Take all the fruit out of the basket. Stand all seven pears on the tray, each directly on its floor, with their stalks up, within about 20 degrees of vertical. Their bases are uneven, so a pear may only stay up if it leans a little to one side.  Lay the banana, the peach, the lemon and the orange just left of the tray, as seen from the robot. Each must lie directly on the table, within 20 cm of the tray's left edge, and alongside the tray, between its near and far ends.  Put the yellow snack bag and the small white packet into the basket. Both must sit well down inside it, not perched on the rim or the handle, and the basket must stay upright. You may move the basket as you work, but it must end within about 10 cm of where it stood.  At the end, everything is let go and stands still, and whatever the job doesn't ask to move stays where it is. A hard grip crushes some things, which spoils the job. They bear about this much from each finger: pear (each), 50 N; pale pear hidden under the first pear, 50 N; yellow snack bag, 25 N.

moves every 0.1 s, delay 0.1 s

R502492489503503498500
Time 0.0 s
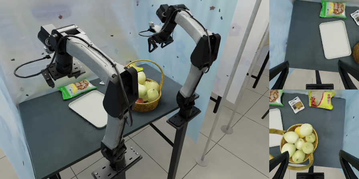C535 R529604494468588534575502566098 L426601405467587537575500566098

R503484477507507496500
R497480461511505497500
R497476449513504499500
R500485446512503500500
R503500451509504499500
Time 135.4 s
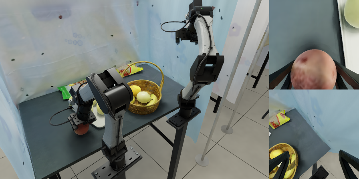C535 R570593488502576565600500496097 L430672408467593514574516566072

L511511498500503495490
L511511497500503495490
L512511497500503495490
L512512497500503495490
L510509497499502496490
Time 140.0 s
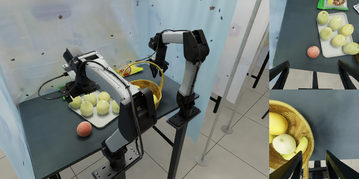C535 R534649492492600499587508548046 L439619403463584539573501568097

R502501495497499499500
R503500495
R502500496
R502499497
hold
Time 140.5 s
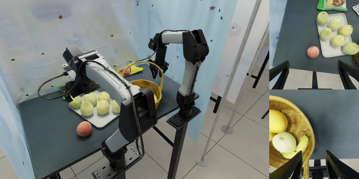C535 R534649490492600497587508549046 L439619403463584539573501568097

hold
hold
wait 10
R497506505503501501500
R494513508505501502500
R493525507504501502500
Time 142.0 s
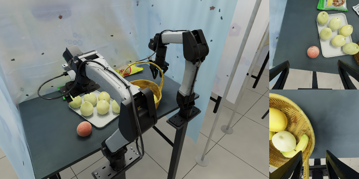C535 R534650490493600496587508549046 L439619403463584539573501568097

R493534506504501502500
R493534505504501502500
R493532506503501501500
R492525507504501502500
R493521507504501502500
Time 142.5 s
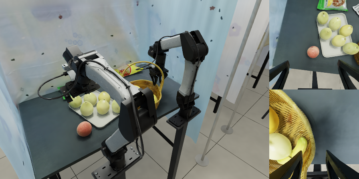C535 R534660488494600494586508550046 L439619403463584539573501568097

R495517506503502501500
R495514505502502501500
R496511505502502501500
R496508504502502501500
R496506504502502501500
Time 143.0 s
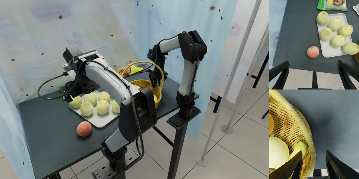C535 R534665488494600494586508550046 L439619403463584539573501568097

R496505504502502501500
R497505503502502501500
R497505503502502501500
R497504503
R498503502
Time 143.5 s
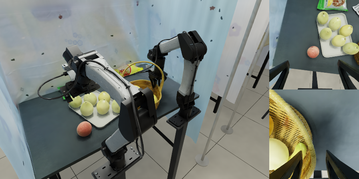C535 R533666488493600495586508550046 L439619403463584539573501568097

R499502502
R500501500
hold
R500500500500500500495
R500500499500500500495
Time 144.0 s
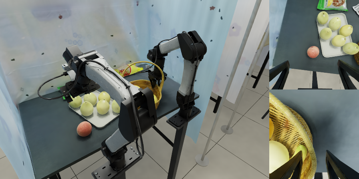C535 R533666489492600496587508549045 L439619403463584539573501568097

R500500499500500500494
R500500499500500500494
R500499500500500500494
R500499500500500500494
R500499500500500500494
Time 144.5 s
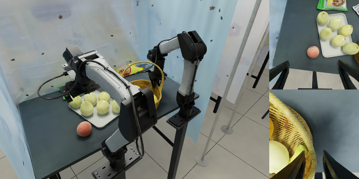C535 R533666489493600496587508549034 L439619403463584539573501568097

R500499500500500500494
R500499500500500500494
R500499500500500500494
R500499500500500500494
R500499500500500500494
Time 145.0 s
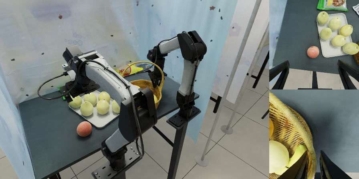C535 R533666489493600496587508549023 L439619403463584539573501568097

R500499500500500500494
R500499500500500500494
R500499500500500500494
R500499500500500500494
R500499500500500500495
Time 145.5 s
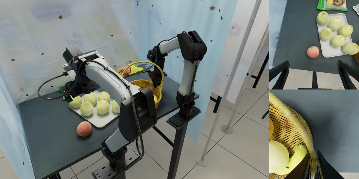C535 R533666489493600496587508549012 L439619403463584539573501568097

R500499500500500500495
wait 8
R501499501
R501499502
R501499503
R501499505
R501499507
R501499509
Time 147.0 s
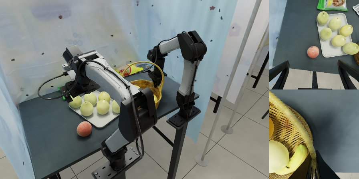C535 R533666489492600496587509549007 L439619403463584539573501568097

R500499511
R501500512
R502500513
R503500513
R503499513
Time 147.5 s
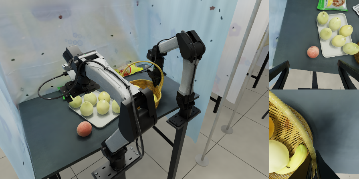C535 R532666490492600495586509551007 L439619403463584539573501568097

R503499513
R503499512
R504499512
R504500510
R504500510502502499500
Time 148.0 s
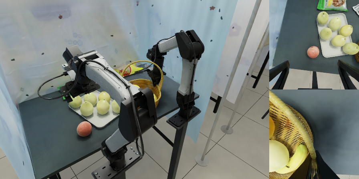C535 R532666492491599494585510551007 L439619403463584539573501568097

R504500509502502499500
R504500509502502499500
R504500509502502499500
R503500507
R502500505
R501500504
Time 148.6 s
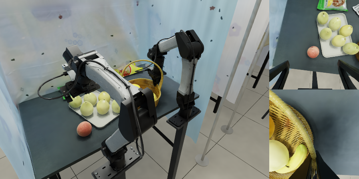C535 R532666493491599494586511550006 L439619403463584539573501568097

R501500504
R501500504
R501500504
R501500503
R501500503
R501500503
R501500502
R502500502
R501500501
hold
R501500501501500499539
R501500501501500499539
R497500498499499502522
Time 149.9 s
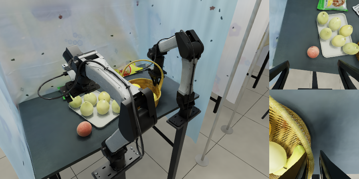C535 R534666495495600498587505549034 L439619403463584539573501568097

R494500493496498504500
R494500492496498504500
R494500492496498504500
R495500493496499503500
R496500493497499503500
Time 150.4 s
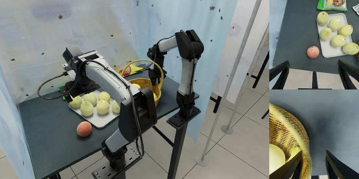C535 R534666496495600499587505549045 L439619403463584539573501568097

R498500494497499502500
R499501495
R501501496
R502501497
R502501497
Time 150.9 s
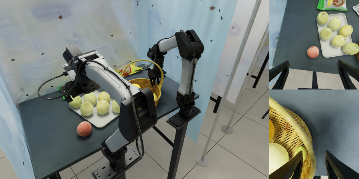C535 R532666495492600497587509549045 L439619403463584539573501568097

R502501497
R502501498
R502501498
hold
hold
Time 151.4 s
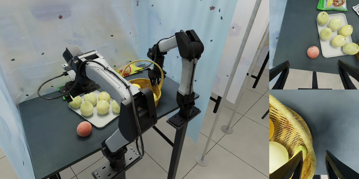C535 R533666494492600496587509549045 L439619403463584539573501568097

hold
R504494496498500498500 L499496491502493498500
R506487492497500497500 L497492482504485497500
R507475492496499497500 L494486472507476496500
R507464494497499498500 L494481465509472496500
R514453506501498498500 L496479462510469496500
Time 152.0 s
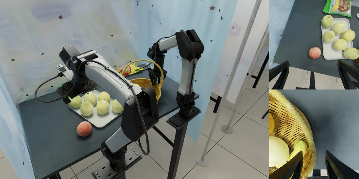C535 R534663493494600492587509549045 L435616399458583537563497578097

R522447515504498498500 L498481461510469495500
R535441517508498497500 L499484463510469494500
R545439513510497496500 L499485462510468494500
R550439493512495494500 L501485464511469494500
R551439478514493493500 L502485464511469495500
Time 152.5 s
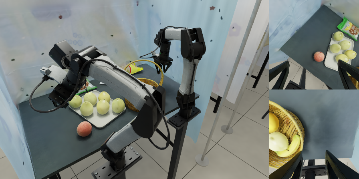C535 R544644500494600499587506548045 L430607385445578529526484595097

R544445457515492492500 L503486464511468495500
R538450447516492492500 L503486465511469496500
R524463439517493493500 L503487465512469496500
R515477434516494494500 L502488465512468496500
R498494440512493498500 L503490469511471496500
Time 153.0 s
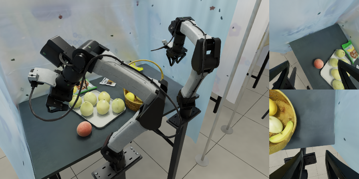C535 R557623484498598521583490554045 L427599371435575515486470594097

R485503449510492501500 L503490472511473496500
R478510461507494504500 L503494476509477496500
R477512470505497505500 L503497479508480496500
R477510476505500507500 L504500485506485496500
R476509480505501509500 L505499487505488497500
